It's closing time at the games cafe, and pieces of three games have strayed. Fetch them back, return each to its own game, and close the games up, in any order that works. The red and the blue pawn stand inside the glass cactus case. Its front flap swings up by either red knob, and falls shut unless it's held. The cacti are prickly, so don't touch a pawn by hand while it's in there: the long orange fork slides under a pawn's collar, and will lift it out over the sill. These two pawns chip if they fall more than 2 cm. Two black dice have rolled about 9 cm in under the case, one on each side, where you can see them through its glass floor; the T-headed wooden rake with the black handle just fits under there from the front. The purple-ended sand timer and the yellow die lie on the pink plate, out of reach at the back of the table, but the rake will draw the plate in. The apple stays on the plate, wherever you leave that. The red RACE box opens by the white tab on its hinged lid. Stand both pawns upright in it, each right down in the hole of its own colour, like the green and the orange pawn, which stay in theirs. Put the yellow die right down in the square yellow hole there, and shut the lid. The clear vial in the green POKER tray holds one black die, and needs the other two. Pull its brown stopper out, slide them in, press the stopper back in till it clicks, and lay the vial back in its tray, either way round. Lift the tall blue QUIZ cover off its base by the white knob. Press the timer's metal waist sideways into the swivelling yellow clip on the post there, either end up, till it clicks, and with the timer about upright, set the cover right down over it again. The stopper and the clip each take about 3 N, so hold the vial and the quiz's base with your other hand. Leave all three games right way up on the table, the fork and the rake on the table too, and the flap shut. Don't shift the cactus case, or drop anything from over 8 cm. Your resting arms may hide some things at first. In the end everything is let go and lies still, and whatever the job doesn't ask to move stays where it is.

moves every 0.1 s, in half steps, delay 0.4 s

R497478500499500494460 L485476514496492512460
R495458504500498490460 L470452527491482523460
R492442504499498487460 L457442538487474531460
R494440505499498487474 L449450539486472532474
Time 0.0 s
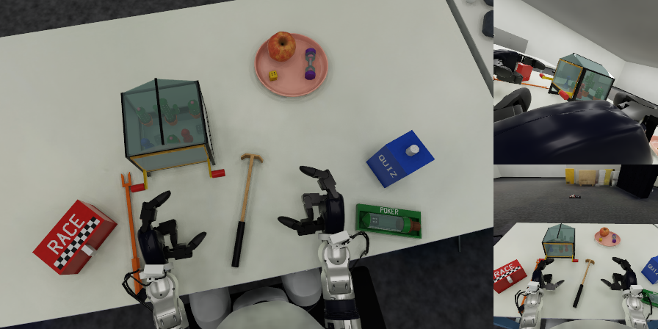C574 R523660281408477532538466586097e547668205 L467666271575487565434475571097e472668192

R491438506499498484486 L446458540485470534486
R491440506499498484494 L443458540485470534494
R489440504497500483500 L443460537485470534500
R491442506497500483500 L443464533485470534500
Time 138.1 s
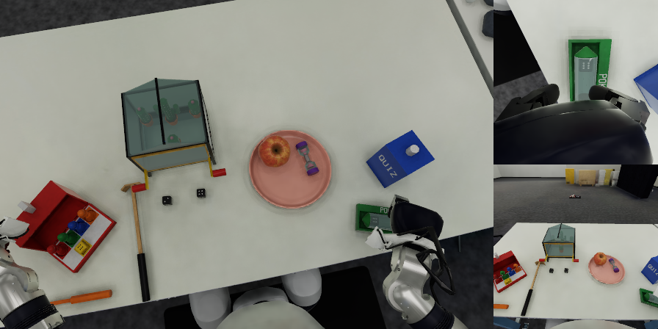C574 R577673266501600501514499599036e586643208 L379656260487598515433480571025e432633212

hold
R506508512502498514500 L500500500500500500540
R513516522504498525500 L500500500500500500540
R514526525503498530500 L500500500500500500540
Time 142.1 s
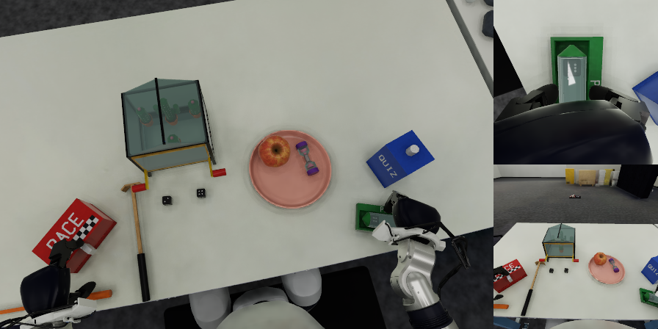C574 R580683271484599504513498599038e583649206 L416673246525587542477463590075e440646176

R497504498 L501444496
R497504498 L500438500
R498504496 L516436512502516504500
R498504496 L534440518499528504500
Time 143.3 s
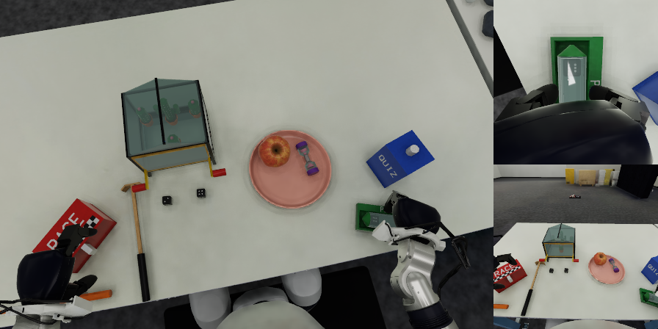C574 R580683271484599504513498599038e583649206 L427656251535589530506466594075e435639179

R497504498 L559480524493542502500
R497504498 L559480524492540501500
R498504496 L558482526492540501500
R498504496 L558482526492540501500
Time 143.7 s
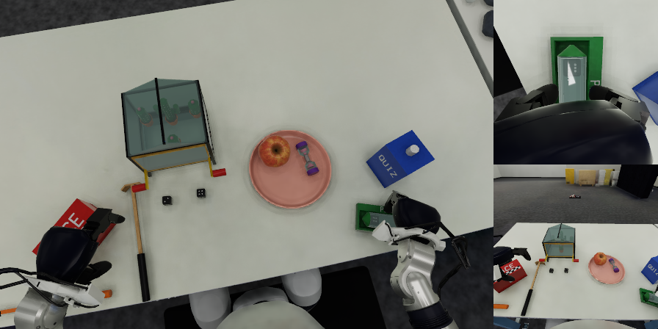C574 R580683271484599504513498599038e583649206 L439651257539590518531469590075e432636187

R497504498 L558484526492540501500
R497504498 L559482524490540503500
R498504496 L558480526490542503500
R498504496 L558478526490542503500
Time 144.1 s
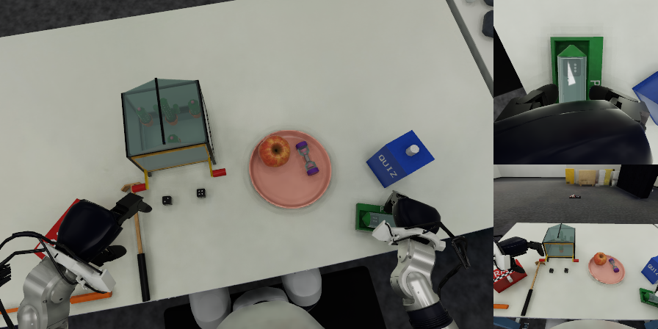C574 R580683271484599504513498599038e583649206 L450646262540592505555472579075e431634198

R497504498 L557478527493542502500
R498504496 L557478527493540502500
R498504496 L553478526493538502500
R497504498 L546480522495532504500
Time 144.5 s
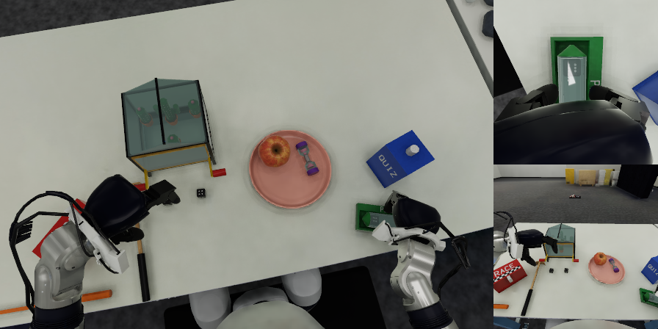C574 R580683271484599504513498599038e583649206 L461641267537592491574476563075e433634212

R497504498 L537482517496526502500
R498504496 L522488511499516502500
R497504498 L517486510500514500500
R497504498 L520484510500514500500
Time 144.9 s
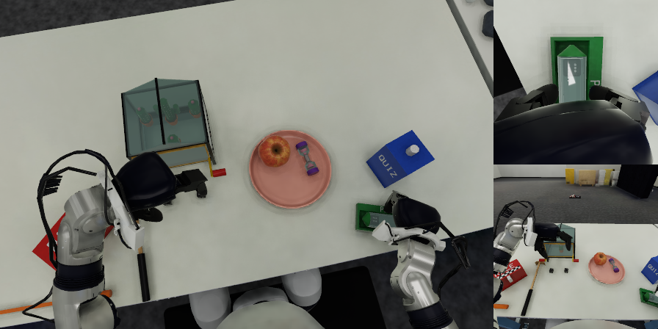C574 R580683271484599504513498599038e583649206 L472638272532592479588480544075e439631226

R498504496 L524482511500516500500
R498504496 L515486506502510501500
R497504498 L514488505502508501500
R498504496 L515486506502510501500
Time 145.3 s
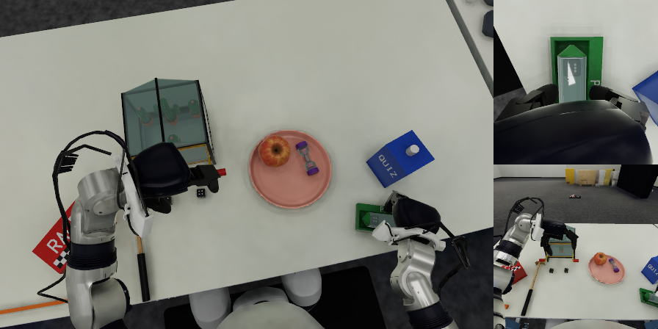C574 R580683271484599504513498599038e583649206 L476637274528592473592482535075e444629232

R498504496 L518482509503512500500
R497504498 L518484509503512500500
R498504496 L515486506502510501500
R498504496 L512488504502506501500
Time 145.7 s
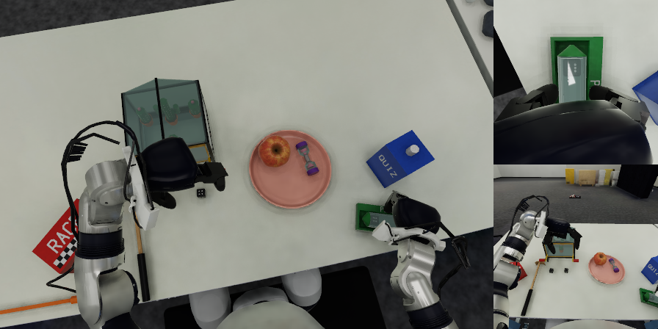C574 R580683271484599504513498599038e583649206 L478636275526592471594483530075e447627235

R497504498 L509490502
R498504496 L507490500
R498504496 L507490500
R497504498 L507490500
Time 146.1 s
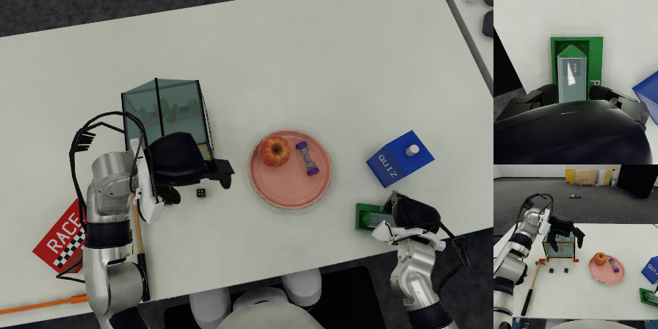C574 R580683271484599504513498599038e583649206 L480635276525592469595483525075e451625238

R497504498 L506490502
R498504496 L506490502
R498504496 L504494501
R497504498
R497504498
R498504496
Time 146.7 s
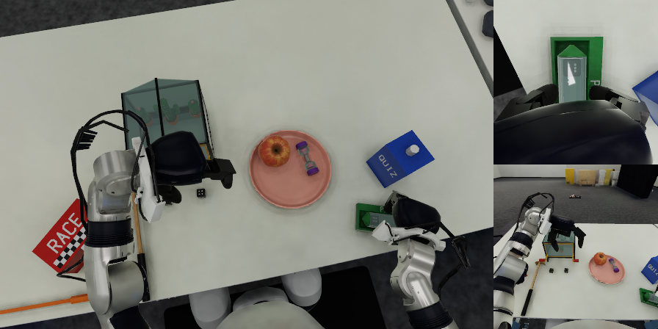C574 R580683271484599504513498599038e583649206 L481634276524592470596483524075e451625238

R498504496
R497504498
R498504496499500502461 L500498500500500500467
R498504496499500502461 L500498500500500500467
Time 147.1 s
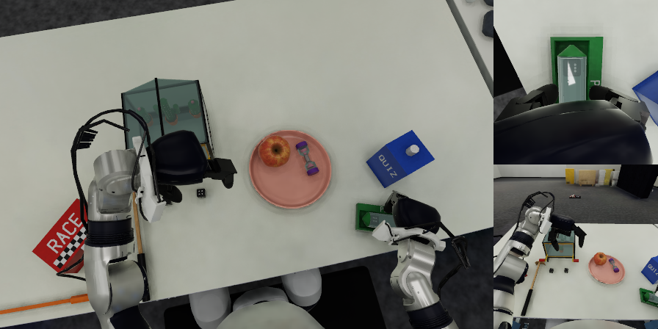C574 R580683271484599504513498599038e583649206 L481634276524592470596483523075e451625238

R497502498499500502472 L500500500500500500477
R497502498497500500471 L500500500500500500490
R497502498497500500471
R497502498
R497502498
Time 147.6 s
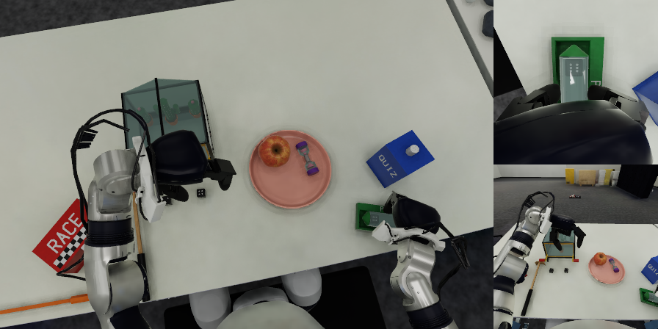C574 R580683271484599504513498599033e583649206 L481633277524592470596483523053e451624238

R498502499
hold
hold
hold
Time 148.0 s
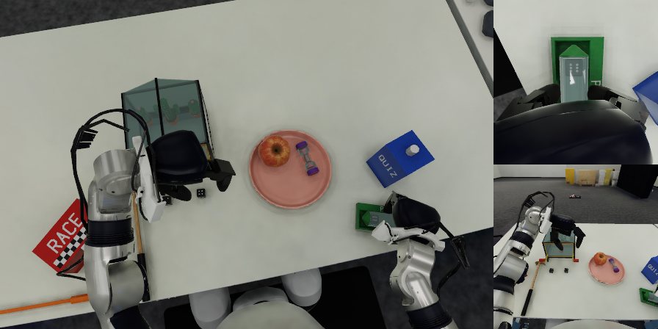C574 R580683271484599505514498599033e583649206 L481633277524592470596483523047e451624238

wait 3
R498480499
R500458497
R494436501508492496490
R496414512520486490490
R482428514527478487490
R471446513529472484490
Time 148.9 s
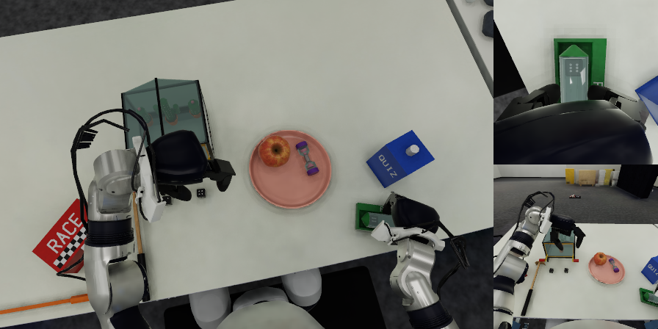C574 R579683269483599500512502599033e583648206 L481633277524592470596483523047e451624238

R462460514533468482490
R461464516534466481490
R458470514531464481490
R459472512531466481490
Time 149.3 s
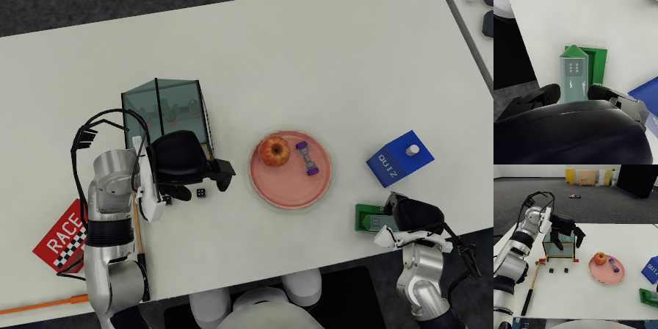C574 R576674268487599503502498600033e586644204 L481633277524592470596483523047e451624238

R457472511531466481490
R456472512531466481490
R454472511531464481490
R456474510531464481490
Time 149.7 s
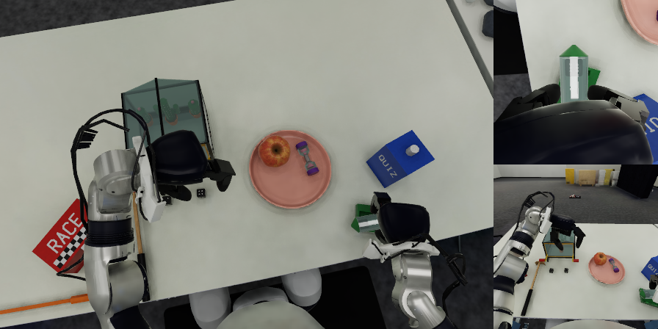C574 R568672269494599514480485597033e586643201 L481633277524592470596483523047e451624238

R454474508530464483490
R454474508530464483490
R451474509530464483490
R451472509530464483490
